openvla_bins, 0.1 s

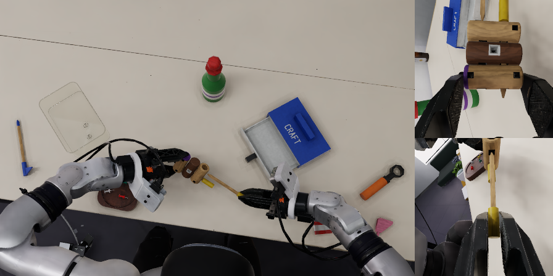R 77 121 890, -93 -10 36, 35 -58 74, 9. L -61 51 890, 82 -9 56, -40 61 68, 50. Camera 970, 0 -25 -97

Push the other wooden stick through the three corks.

126 127 128 128 128 128 0 128 128 128 128 128 128 27
